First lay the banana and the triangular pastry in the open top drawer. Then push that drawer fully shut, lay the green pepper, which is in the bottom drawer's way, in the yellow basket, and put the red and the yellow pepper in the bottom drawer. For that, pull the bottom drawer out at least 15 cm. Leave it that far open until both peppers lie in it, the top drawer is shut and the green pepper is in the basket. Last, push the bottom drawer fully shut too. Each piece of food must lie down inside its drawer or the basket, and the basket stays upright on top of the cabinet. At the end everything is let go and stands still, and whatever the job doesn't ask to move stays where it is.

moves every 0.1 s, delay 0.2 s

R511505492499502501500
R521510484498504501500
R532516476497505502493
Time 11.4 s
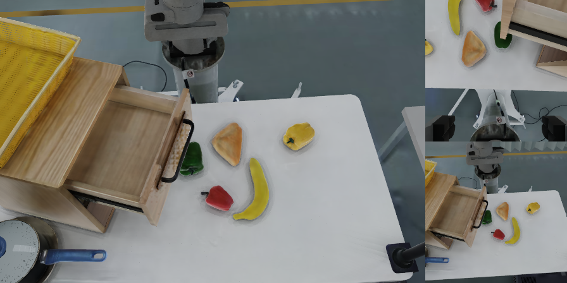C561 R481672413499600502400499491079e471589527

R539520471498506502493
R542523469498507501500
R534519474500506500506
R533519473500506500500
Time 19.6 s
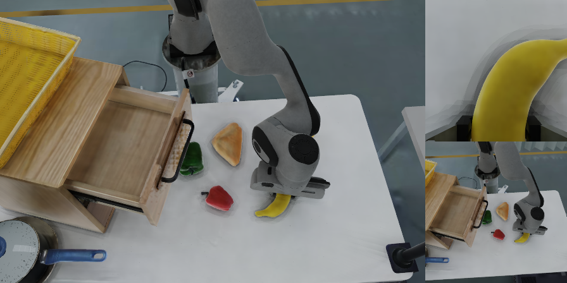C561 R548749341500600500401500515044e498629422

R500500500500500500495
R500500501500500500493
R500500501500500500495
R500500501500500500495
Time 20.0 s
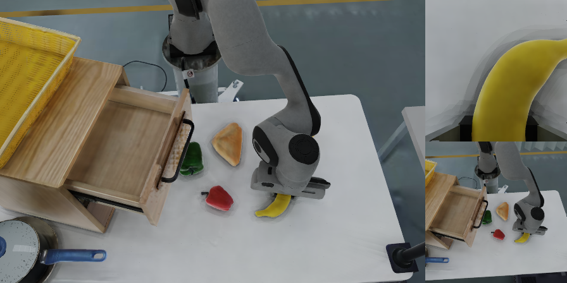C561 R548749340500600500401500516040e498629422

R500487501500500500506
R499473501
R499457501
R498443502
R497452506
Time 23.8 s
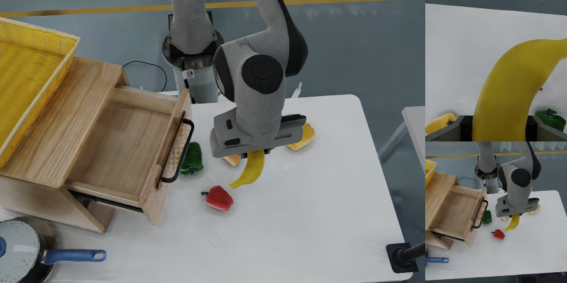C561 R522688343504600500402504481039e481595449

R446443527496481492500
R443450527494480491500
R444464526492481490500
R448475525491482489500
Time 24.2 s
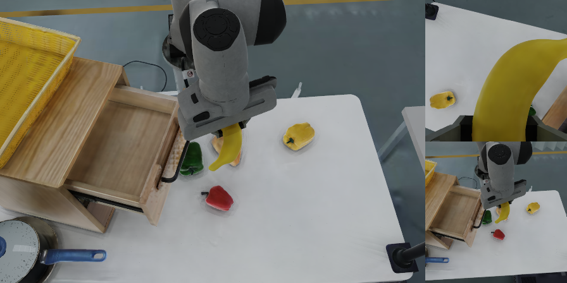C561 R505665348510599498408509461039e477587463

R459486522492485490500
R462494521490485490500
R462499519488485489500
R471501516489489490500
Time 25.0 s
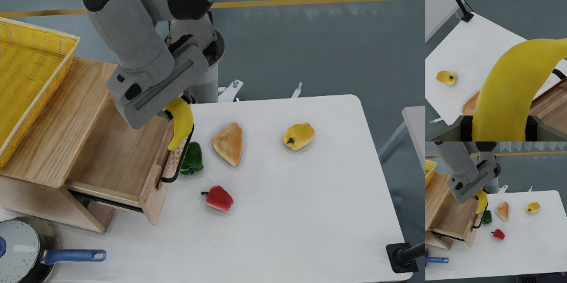C561 R479658355532594488429516432039e474583477

R470520512487490494500
R474519511488491495500
R471524512490490498500
R470528511492490502500
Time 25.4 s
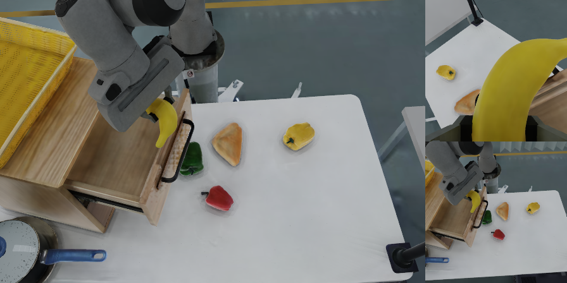C561 R469664357541589483439513422039e473583478

R475525507494491502500
R476527506497491506500
R475528505500490510500
R476525504503490514500
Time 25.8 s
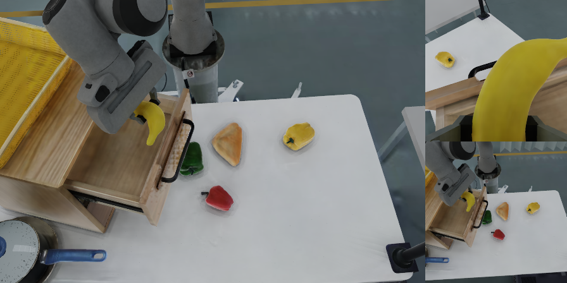C561 R461671360543589482448508415039e471583477

R478522504504490515500
R482518502505491514500
R484514500506492513500
R486511498507494513500
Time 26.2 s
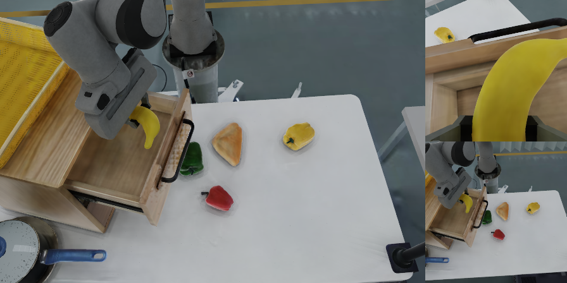C561 R455678362534593489456505410039e470584474

R488510497507495512500
R491509497509496511500
R493509497510496511500
R494509498511496510500
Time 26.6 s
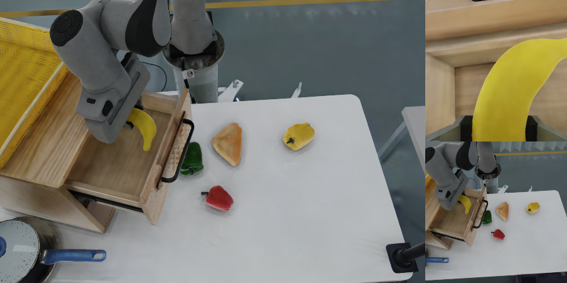C561 R450682364520598498465505407039e469585471

R495510497511496510500
R496511497511497509500
R497511497510497508500
R498512497509498506500
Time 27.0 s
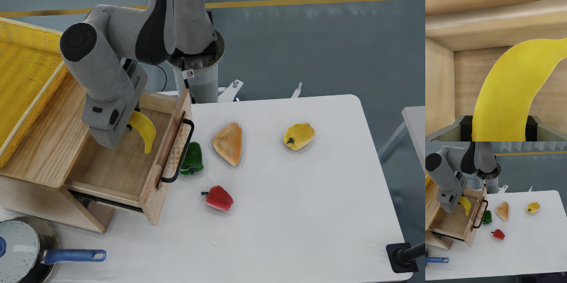C561 R448685365509599508470511405039e468586468

R498511497507499505500
R498511496506500504500
R499510497505500503500
R499508497504501503500
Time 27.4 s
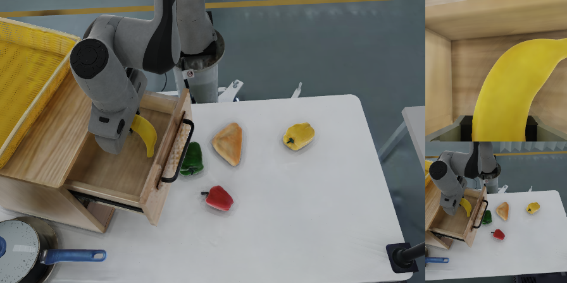C561 R447689365502599516473516405039e468587464

R500507497503501502500
R500506497503502502500
R501504497502502501500
R501502497
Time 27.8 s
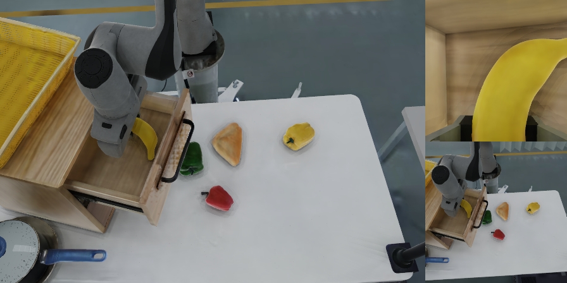C561 R446692365500598519474518405039e467588461

R501501497501502501520
R501500497501502501520
R501499496501502501514
R500499497
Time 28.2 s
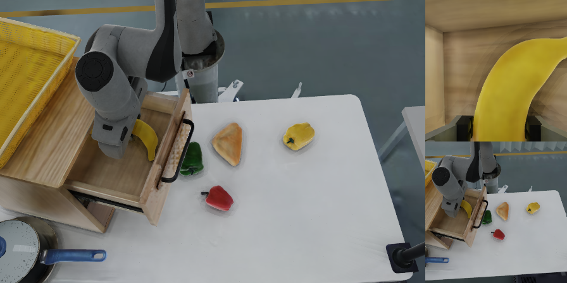C561 R446693365500598520474519405045e467588461

hold
hold
hold
hold
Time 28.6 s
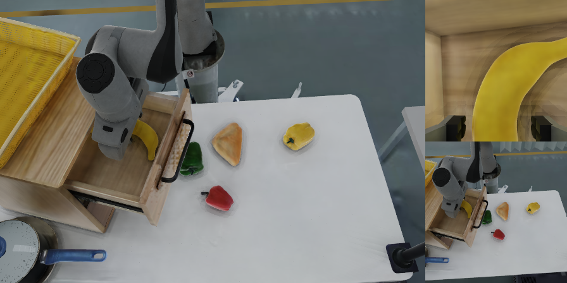C561 R447693364500598520473519406060e467589460

hold
hold
hold
hold
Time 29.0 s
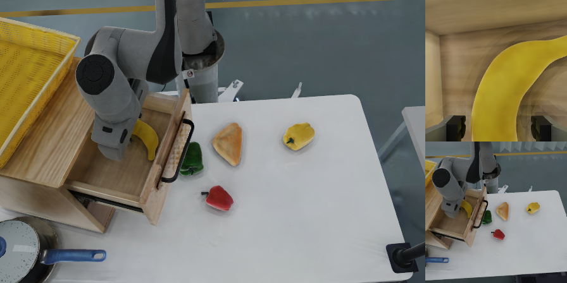C561 R447693364500598520472520406060e467589459

hold
R501488498
R501475496
R507461496498497500500
R514451498497494500500
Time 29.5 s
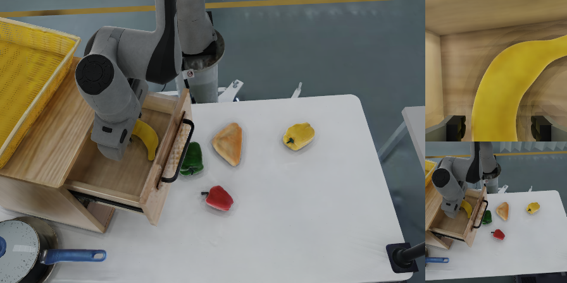C561 R447692364500598521472520406060e467589460

R528446509494487499504
R541444519492481497500
R546454527491479497511
R548465533491479496511
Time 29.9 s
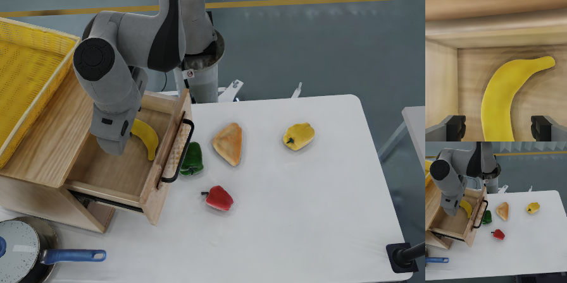C561 R450680362498598518478517404060e469587464

R542477534492481496507
R540487534493481496508
R541493533492480497508
R537497529492481497506
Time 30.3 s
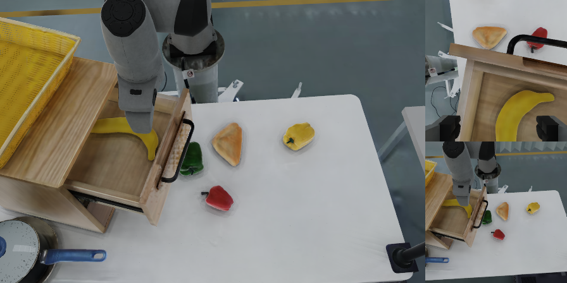C561 R463668367496599512498512401070e474583477

R539503529492481498500
R540507529492480498500
R537510527492482498500
R537516527493481498500
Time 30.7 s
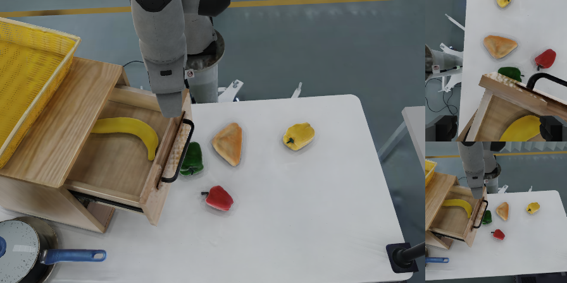C561 R474666374496600507517508402075e477582486

R536522527493481498500
R532523525493482498500
R530528524494482499500
R529531524494481499500
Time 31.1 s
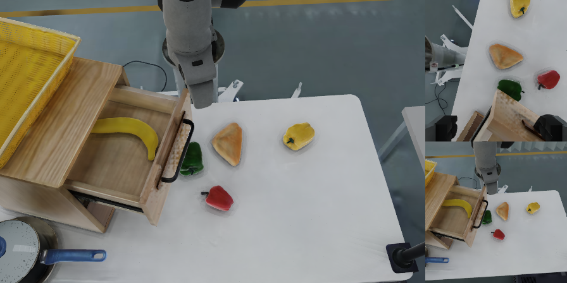C561 R486670380495600503534504406075e478581492

R528533523494481499500
R527536523494481500500
R525538523494481500500
R524539522494481501500
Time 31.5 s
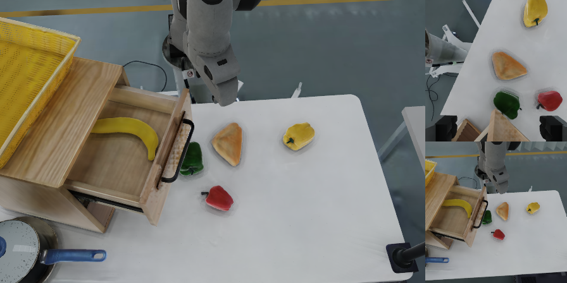C561 R495679385495600499551502414075e479581494

R523541520495481501500
R522543518495481502500
R521545517495481502500
R514534512496486501500
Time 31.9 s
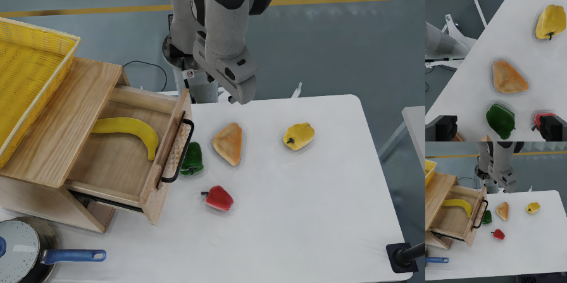C561 R503690391494600495565500424075e480582494

R513535511496486501500
R514537510496485502500
R517542511496483502500
R514536511497487501500
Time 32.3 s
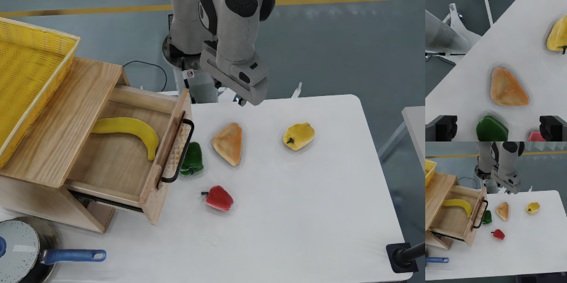C561 R508700394493599491576500435075e481582489

R512536509497490501500
R510533506497492500500
R508531505497493500500
R507529505498495499500
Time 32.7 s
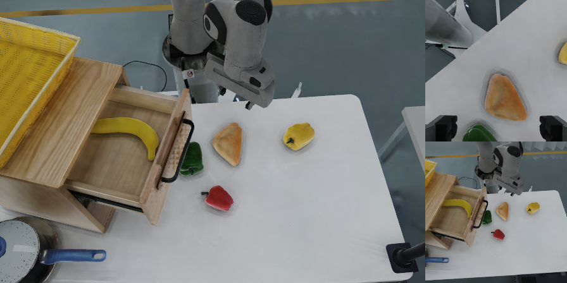C561 R512709397491599489584501445075e482582482

R506525504498496499500
R505520503498497498500
R504516502498498498500
R504513500498499497500
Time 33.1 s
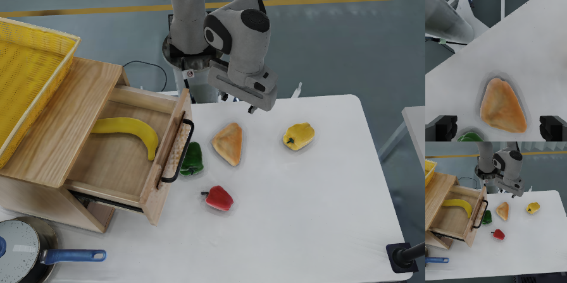C561 R514718398489599487587503452075e483584474

R503512499499499497500
R502512498499500497500
R502512498499500497500
R501510498499500497500
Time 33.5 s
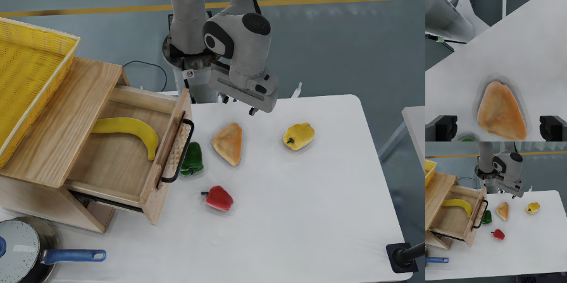C561 R515721399489598486588503453075e483585470

R501508498499500497500
R502505499499500497500
R502503499499500496500
R502502500499500496500
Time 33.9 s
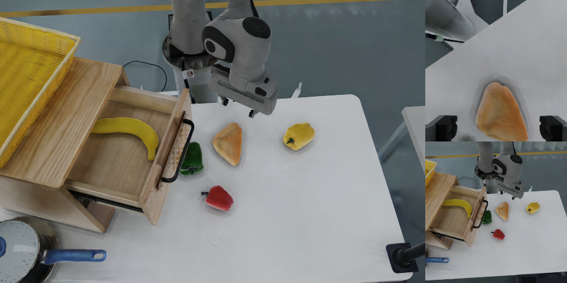C561 R515723398489598486589503454075e482586467

R501502500499501497500
hold
R500501502
R500501502
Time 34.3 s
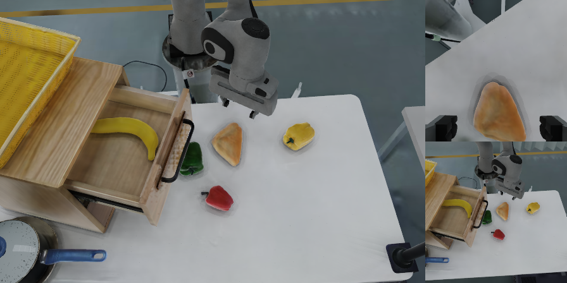C561 R515724397490598485589502454075e482586466

R500500503
R500500503
R501499503
R501499502
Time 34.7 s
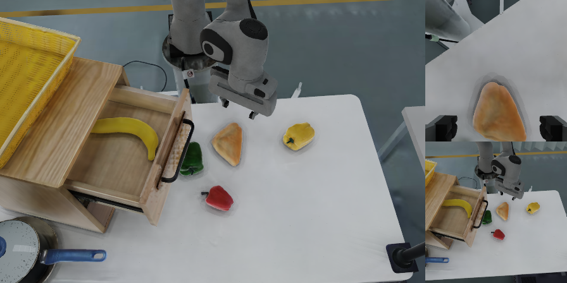C561 R515724397491599485588501453075e482587465

hold
hold
hold
R499498500
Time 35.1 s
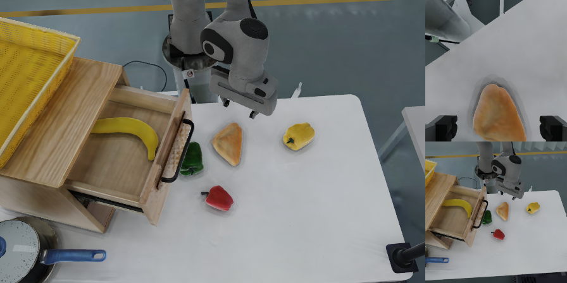C561 R516725398492599485588501453075e482587465

R497511498
R495524496
R494537494500499499500
R495548490
R498549488
R501546486
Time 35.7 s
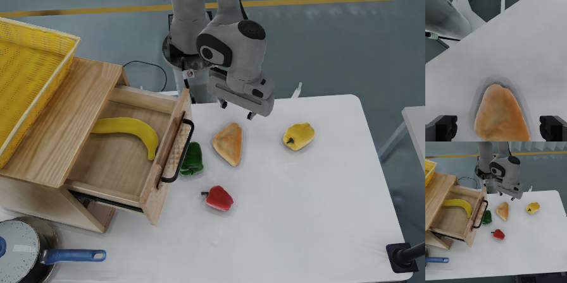C561 R513729399491598483589500454075e482588461

R503540486
R504535486
R503530486
R502527487
